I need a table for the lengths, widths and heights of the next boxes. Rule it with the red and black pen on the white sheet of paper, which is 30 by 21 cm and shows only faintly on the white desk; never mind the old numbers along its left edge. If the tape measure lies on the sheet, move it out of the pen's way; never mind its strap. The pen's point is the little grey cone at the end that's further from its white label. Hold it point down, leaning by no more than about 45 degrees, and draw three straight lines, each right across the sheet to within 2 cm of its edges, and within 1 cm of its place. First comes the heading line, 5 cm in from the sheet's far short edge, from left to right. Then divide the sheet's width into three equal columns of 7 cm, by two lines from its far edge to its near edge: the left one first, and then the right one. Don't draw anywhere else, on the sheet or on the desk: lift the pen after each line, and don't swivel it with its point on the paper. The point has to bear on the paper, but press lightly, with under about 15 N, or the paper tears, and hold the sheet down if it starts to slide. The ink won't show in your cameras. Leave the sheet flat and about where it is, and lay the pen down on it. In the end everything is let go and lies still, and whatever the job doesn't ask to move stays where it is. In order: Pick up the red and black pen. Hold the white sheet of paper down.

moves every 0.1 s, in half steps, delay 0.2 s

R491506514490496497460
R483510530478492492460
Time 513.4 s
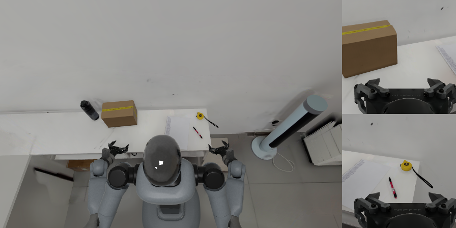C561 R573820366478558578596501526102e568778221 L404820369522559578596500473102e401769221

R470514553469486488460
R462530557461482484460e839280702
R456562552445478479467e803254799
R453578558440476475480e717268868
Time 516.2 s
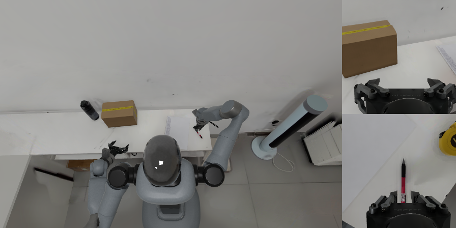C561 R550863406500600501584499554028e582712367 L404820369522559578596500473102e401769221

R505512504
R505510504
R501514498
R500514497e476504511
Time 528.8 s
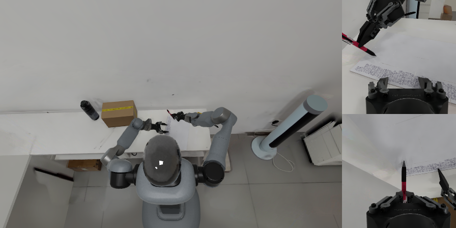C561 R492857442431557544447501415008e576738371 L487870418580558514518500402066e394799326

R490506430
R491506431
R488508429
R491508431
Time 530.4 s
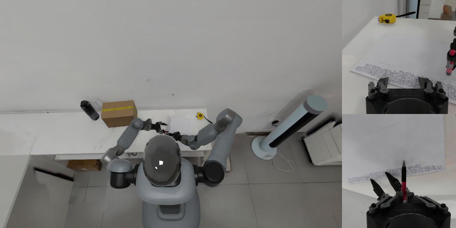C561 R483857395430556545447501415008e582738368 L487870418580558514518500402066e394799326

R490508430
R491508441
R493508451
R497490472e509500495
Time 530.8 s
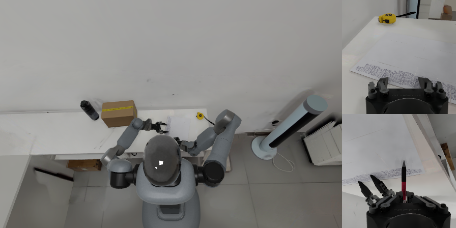C561 R481857384430556544447501415008e582740368 L487870418580558514518500402066e394799326

R500474484e518482494
R514472527
R525480559
R544484598
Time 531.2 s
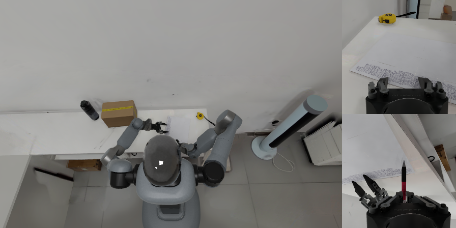C561 R481854379430558543448499415008e584739367 L487870418580558514518500402066e394799326

R552480617
R558482632
R558486632e532480480
R561494631e525496485
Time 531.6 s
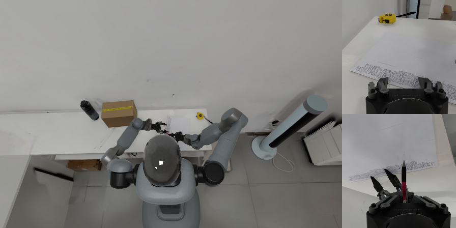C561 R488851396430558542448498415008e589732365 L487870418580558514518500402066e394799326

R562500633
R561510631
R561518629
R553522612
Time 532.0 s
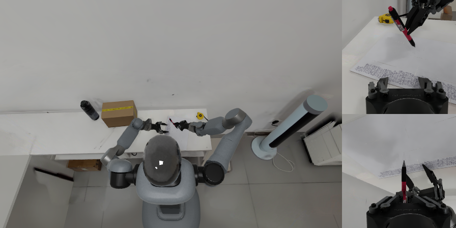C561 R498850418429557542448499414008e592730363 L487870418580558514518500402066e394799326

R546518599
R533514570
R524510553
R511508524
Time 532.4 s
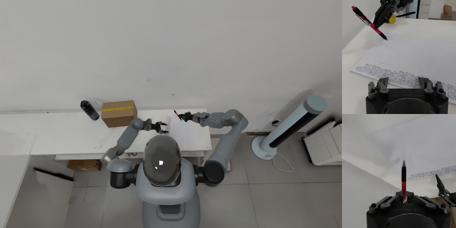C561 R508853439430557542448499415008e589735365 L487870418580558515518500402066e394799326

R505504509e489498507
Re491496505
hold
hold
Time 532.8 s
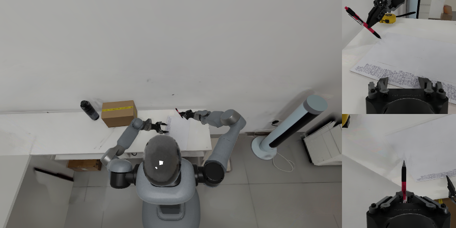C561 R511854445430557543447500415008e587738366 L487870418580558515518500402066e394799326

hold
R497508500
R497518500
R497520497
R500514497
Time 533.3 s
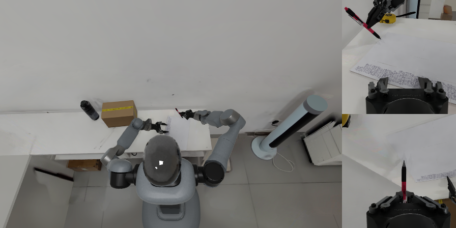C561 R510855446430557543447500415008e587738366 L487870418580558515518500402066e394799326

R498506490
R496506479
R492506455
R492506440e507480498
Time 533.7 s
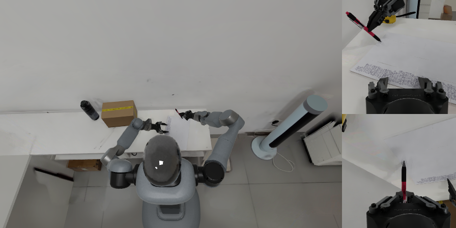C561 R510857445430557544447500415008e586739366 L487870418580558515518500402066e394799326

R490506433e507480498
R488506432
R488506432
R490506430
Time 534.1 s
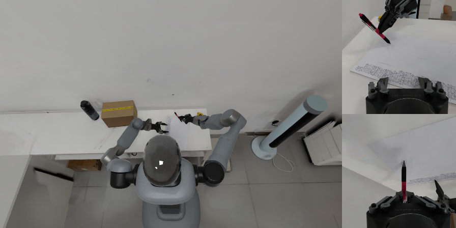C561 R508857435431557544447501415008e588736366 L487870418580558515518500402066e394799326

R491506431
R490508430
R490508430e525506485
R490508430e528510481
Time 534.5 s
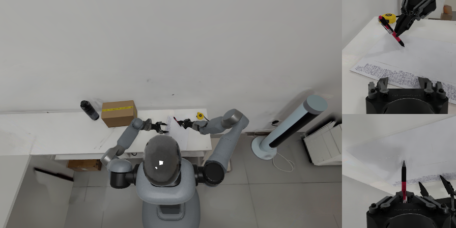C561 R506856424431556544447501415008e590734364 L487870418580558515518500402066e394799326

R491508431
R488508429
R490508430
R491508428
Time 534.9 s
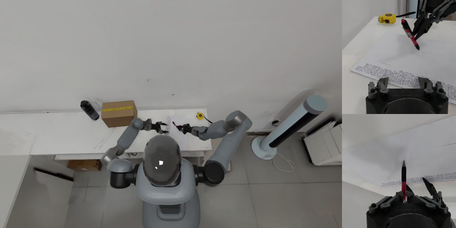C561 R504856412431556545447501415008e594734362 L487870418580558515518500402066e394799326

R491508428e521514484
R491510428e522518482
R491508431
R491508428
